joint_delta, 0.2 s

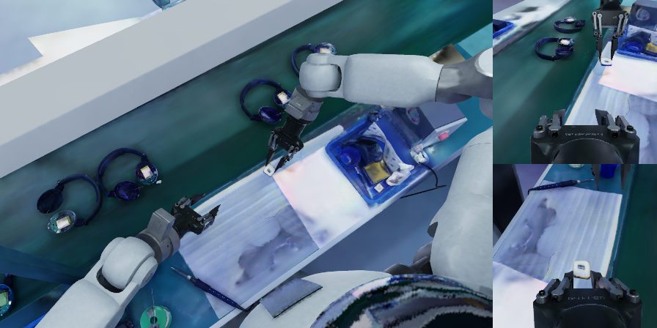R joints 20 33 -82 91 32 6 -63, 385 -184 124, -22 53 -82, 93 38 0, 27. L joints 29 -26 41 -123 -54 30 5, 375 13 148, 32 -69 -64, -90 -43 0, 51. Camera 108 56 1008, 34 -19 -92, -49 -87 0

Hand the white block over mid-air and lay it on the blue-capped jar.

R475576536490506445516484 L500500500500500500500499
